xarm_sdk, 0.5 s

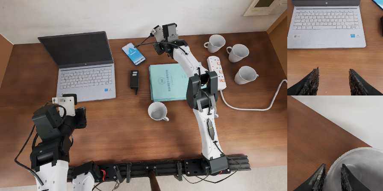R 661 -90 61, 67 24 -71, 50 -84 19, 20. L 257 287 174, 70 0 -71, 1 -100 1, 42. Camera 66 25 789, 36 -2 -93, -6 -100 -1
right.set_servo_cartesian([661.1, -90.5, 60.7, 165.1, -43.0, 41.1])
right.set_gripper_position(184)
left.set_servo_cartesian([256.9, 287.2, 173.8, 179.4, -44.6, 0.8])
left.set_gripper_position(390)

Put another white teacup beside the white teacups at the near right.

right.set_servo_cartesian([657.0, -93.4, 90.7, 164.5, -43.3, 41.1])
right.set_gripper_position(16)
left.set_servo_cartesian([257.0, 287.1, 174.0, 179.5, -44.6, 0.6])
left.set_gripper_position(395)
